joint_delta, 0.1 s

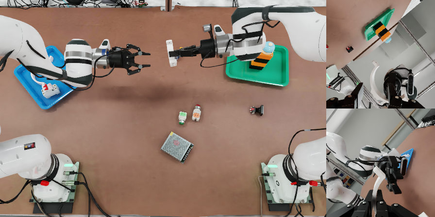R joints -2 13 37 -125 103 124 -93, 426 -7 311, -4 98 -17, 69 -10 -72, 9. L joints 18 22 -41 -132 -101 116 15, 448 99 235, 2 -100 -6, 76 -2 65, 45. Camera -92 23 1037, 36 1 -93, 1 -100 -1

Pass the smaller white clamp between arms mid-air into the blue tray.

R501615500577545458458491 L484554495539495498447499
